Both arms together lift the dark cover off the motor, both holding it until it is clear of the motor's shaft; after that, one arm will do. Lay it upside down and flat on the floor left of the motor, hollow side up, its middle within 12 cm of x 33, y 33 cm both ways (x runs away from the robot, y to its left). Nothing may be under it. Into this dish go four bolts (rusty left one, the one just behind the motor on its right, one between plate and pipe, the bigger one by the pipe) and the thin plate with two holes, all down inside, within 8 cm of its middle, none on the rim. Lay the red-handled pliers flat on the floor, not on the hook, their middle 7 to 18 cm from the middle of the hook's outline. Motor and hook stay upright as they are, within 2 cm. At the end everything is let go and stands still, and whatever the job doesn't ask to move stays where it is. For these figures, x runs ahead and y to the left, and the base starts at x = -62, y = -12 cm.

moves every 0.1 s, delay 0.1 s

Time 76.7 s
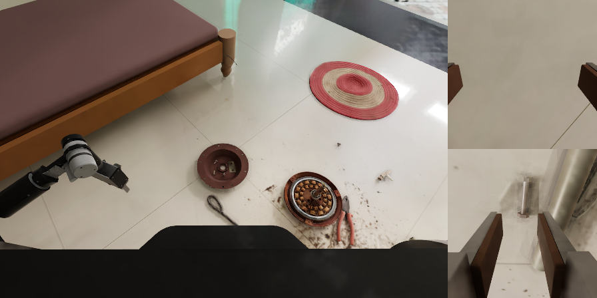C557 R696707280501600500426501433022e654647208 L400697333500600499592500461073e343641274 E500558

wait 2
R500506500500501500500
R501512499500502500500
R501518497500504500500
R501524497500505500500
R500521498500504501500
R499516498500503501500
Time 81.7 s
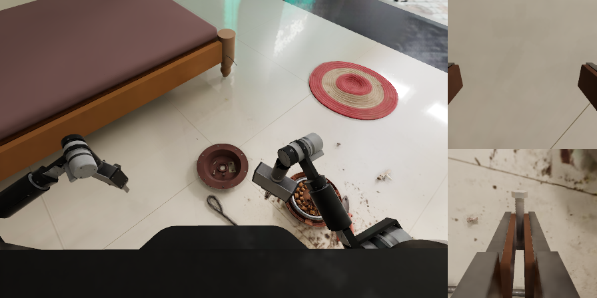C557 R540701330500600500586500449004e592652270 L400697333500600499592500461073e343641274 E500558

R453495547500479500496
R454495546500480500496
R454496545500480500496
R462504538501483500496
R470511530500487500496
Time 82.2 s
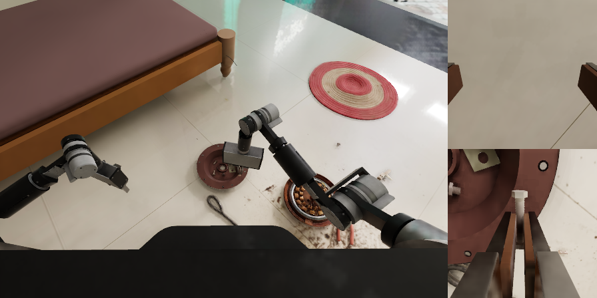C557 R515701354499600500599501485004e576636293 L400698332500600499592500461073e343641273 E500558

R482519518500492500496
R491526508500496500496
R497524502
R500518500
R500512500
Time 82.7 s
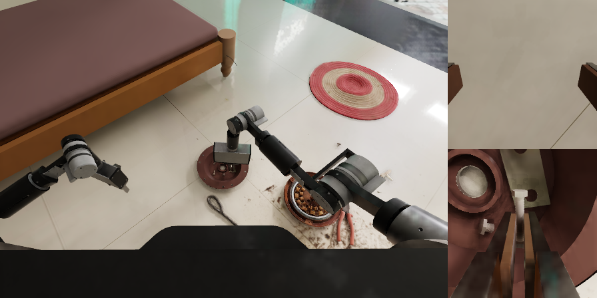C557 R510712359499600500600501492004e568627298 L400698333500600499592500461073e343641273 E500558

R500505499
R500502499500500500518
R500501500500500500518
R500501500500500500507e503499504
hold
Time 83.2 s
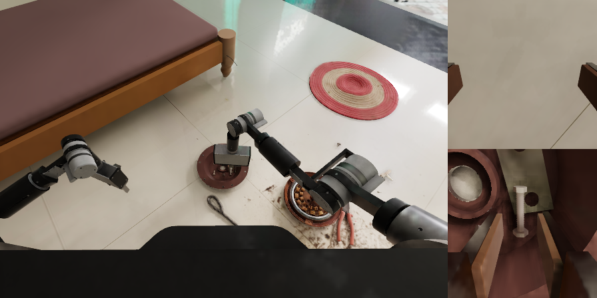C557 R510714359499600500600501492021e568627298 L400698333500600499592500461073e343641273 E500558

hold
hold
hold
hold
hold
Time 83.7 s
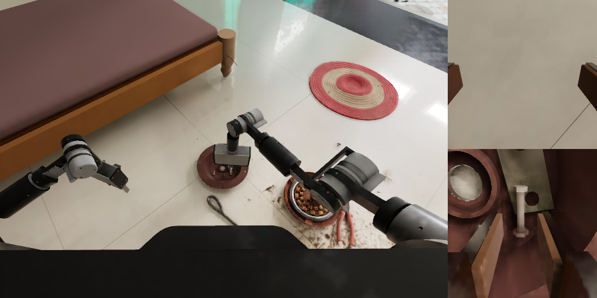C557 R510714359499600500600501493021e569627299 L400698333500600499592500461073e343641273 E500558

hold
R500494500
R500488500
R502479499
R504472497
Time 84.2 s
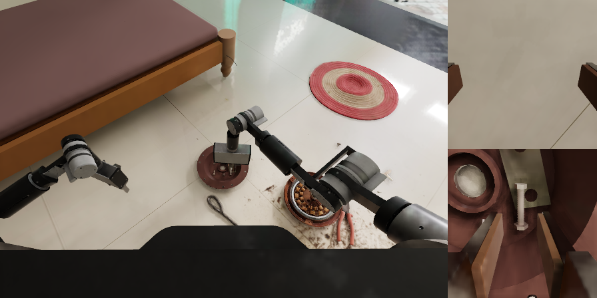C557 R510709359499600500600501492021e570628299 L400698333500600499592500461073e343641273 E500558

R514475488
R524478479
R535490469500500500505
R544499461500499500505
R548503456e550535471
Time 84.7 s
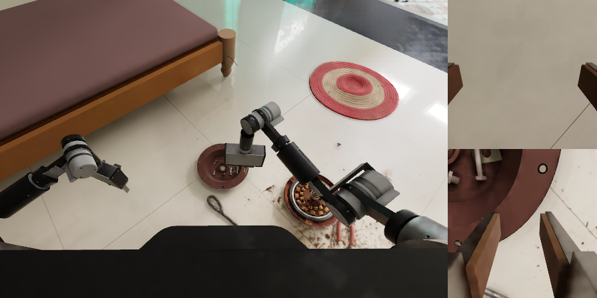C557 R526698345499600500600501493026e587641290 L400698333500600499592500461073e343641274 E500558

R548504456e549530469
R551504456
R550505456
R549503456
R550503455
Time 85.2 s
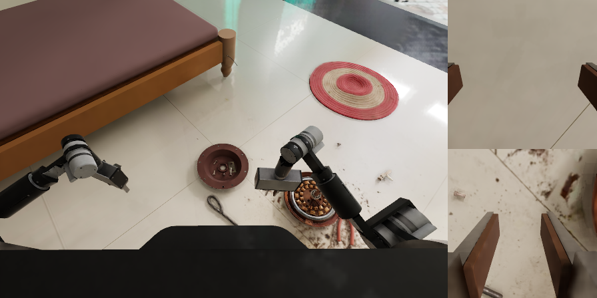C557 R552699321499600500600501493026e613655271 L400698333500600499592500461073e343641274 E500558

R551503455
R551504457
R554503463500499499500
R557503468
R561503480e548491461
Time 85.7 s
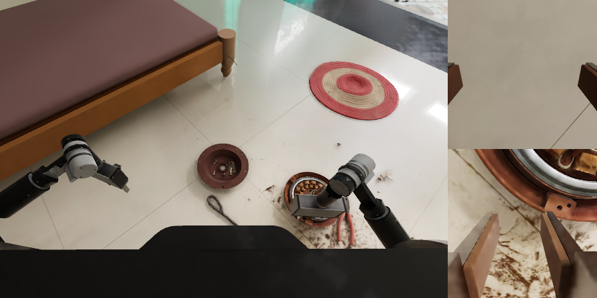C557 R581700300500600500600500494026e639656250 L400697333500600499592500461073e343641274 E500558

R565503489e548487464
R564503498
R565502505
R562504508
R557507510
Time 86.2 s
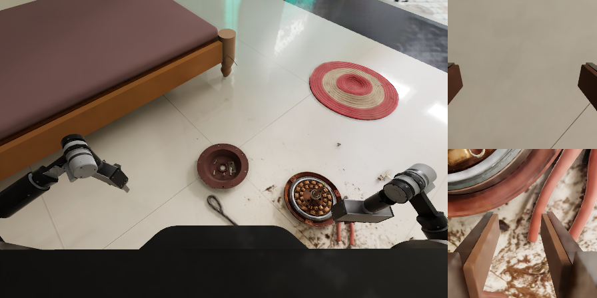C557 R615701301500600501600500494026e663648236 L400697333500600499592500461073e343641274 E500558

R542510507
R528512504
R515511502
R504509499
R500505499
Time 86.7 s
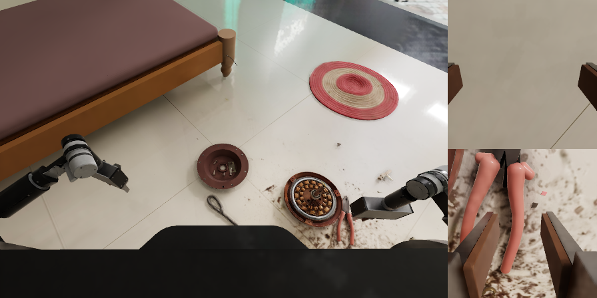C557 R629706303500600500600500494026e672642232 L400697333500600499592500461073e343641274 E500558

hold
hold
hold
R499506498500498500500
R498512498
R497519496499499501500
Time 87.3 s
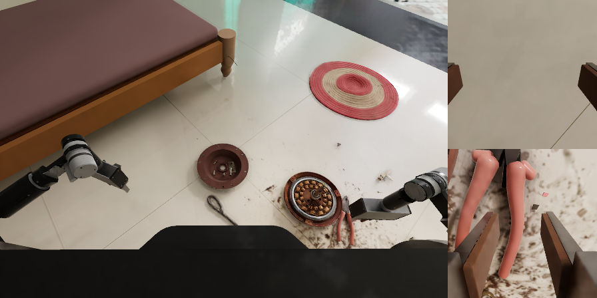C557 R629709303500600500600500495026e671643231 L400697333500600499592500461073e343641274 E500558

R496524494499498501500
R497521495
R498517496
R499510498
R500504498
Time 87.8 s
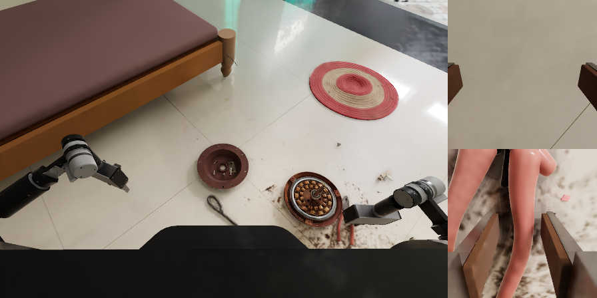C557 R627718301499600500600501497026e670644229 L400697333500600499592500461073e343641274 E500558

R500502499500499500474
R500501500500499500474
R500500500500500500486
R500500500500500500486
R500500500500500500486
R500498500
R500496500
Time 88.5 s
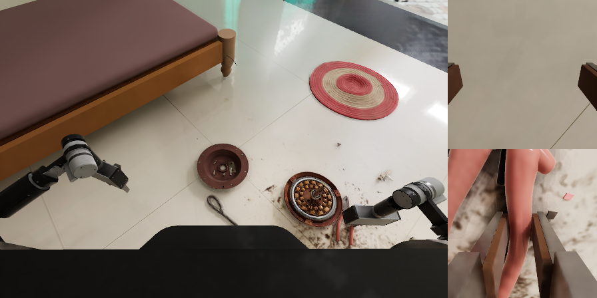C557 R627719301499600500600501498015e670644229 L400697333500600499592500461073e343641274 E500558

R501490500
R502484499
R502480499
R503477499
R502485500
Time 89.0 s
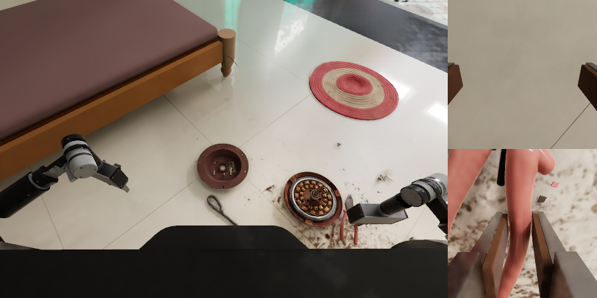C557 R628711300499600499600501498015e672642229 L400697333500600499592500461073e343641274 E500558

R501494501
hold
hold
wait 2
R496494500500499500490
R492489501500498500490
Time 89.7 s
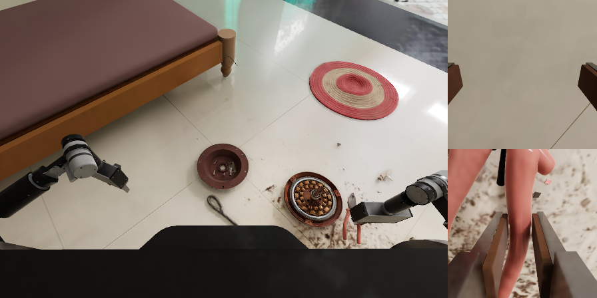C557 R628707300500600499600500498015e672642232 L400697333500600499592500461073e343641274 E500558

R484477503500496500490
R478467503500494500490
R472459506501493501490
R468452506501492501490
R464457507501492501490
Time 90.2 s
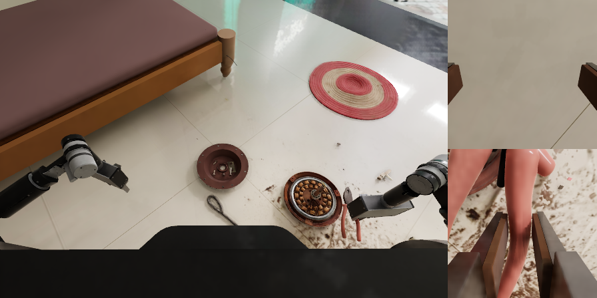C557 R616687301499600499600501510015e666645245 L401697333500600499592500461073e343641274 E500558

R461462508501492500490
R454473509501492500490
R448484509501492501490
R447498508501492501490
R447509508500492500490
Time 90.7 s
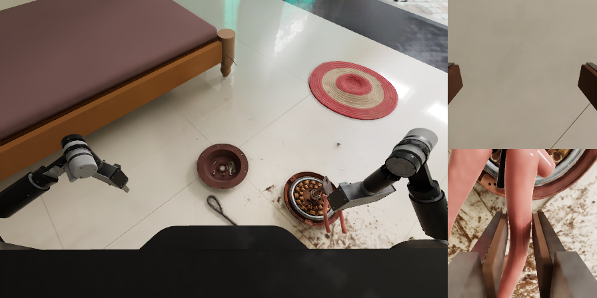C557 R594676304499600499597501523015e649650265 L400697333500600499592500461073e343641274 E500558

R450521505500492500490
R454530505500492501490e470509500
R459538504499492500490
R460543503500492500490
R462544502500491500490
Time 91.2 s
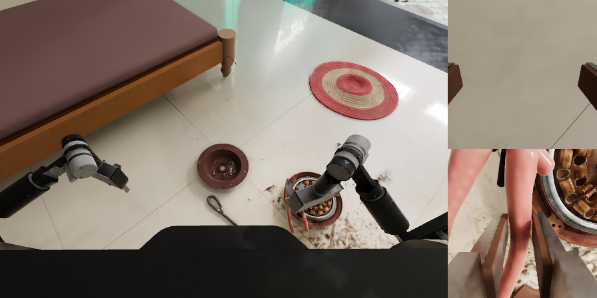C557 R566693309499600500592501539015e631655269 L400697333500600499592500461073e343641274 E500558

R464543502499492499490
R471540502499494499490
R478538502500495500490
R488530500
R495522499
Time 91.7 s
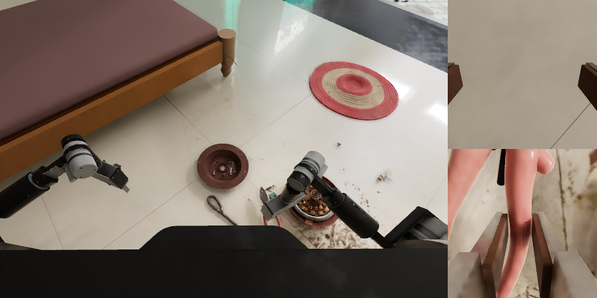C557 R552714310499600500588501548015e623656268 L400697333500600499592500461073e343641274 E500558

R498513499
R500507499
R500503499500499500514
R500501499500499500513
R500501500500500500505
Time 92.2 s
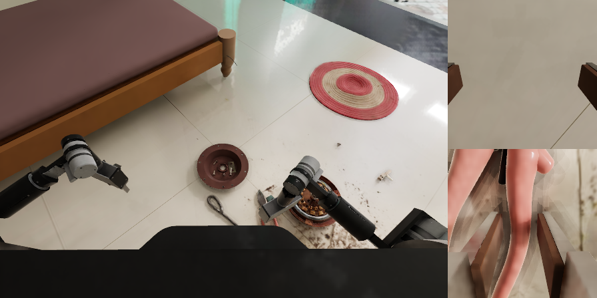C557 R551718310499600500587501549028e622657267 L400697333500600499592500461073e343641274 E500558

hold
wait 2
R500495500
R500490500
R500478503
R501467504
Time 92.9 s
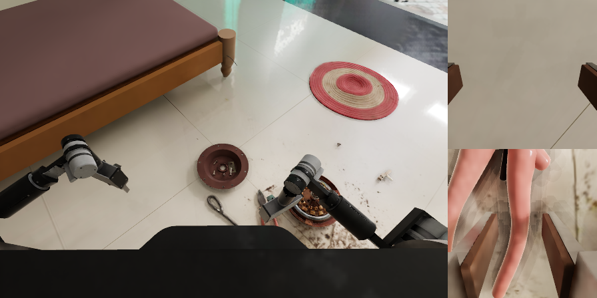C557 R552714310500600499587501549028e622656268 L400697333500600499592500461073e343641274 E500558

R502458509500500500540
R503452513500500500540
R502462514501500501524
R502473512501500501507
R501485506
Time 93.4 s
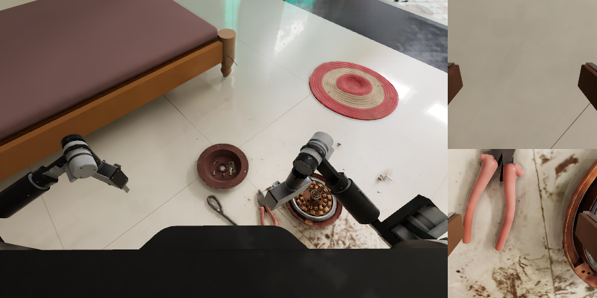C557 R553692315499600499587501549073e620653277 L400697333500600499592500461073e343641274 E500558

R500495502
hold
hold
hold
hold
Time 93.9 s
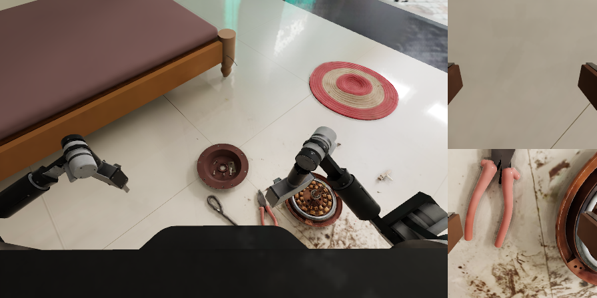C557 R553690316499600500587501549073e619652279 L400697333500600499592500461073e343641274 E500558

hold
hold
hold
hold
hold
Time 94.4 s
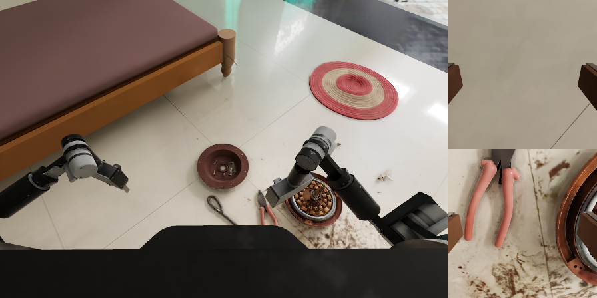C557 R553690316499600500587501549073e619652279 L400697333500600499592500461073e343641274 E500558

hold
hold
hold
hold
hold
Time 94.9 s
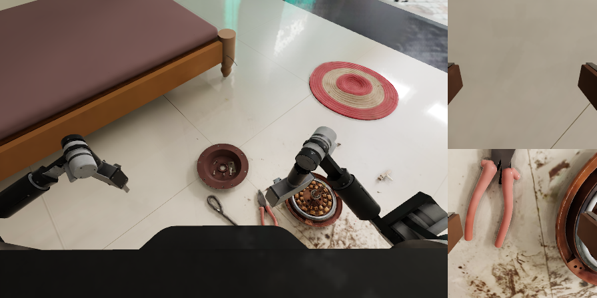C557 R553690316499600500587501549073e619652279 L400697333500600499592500461073e343641274 E500558

done
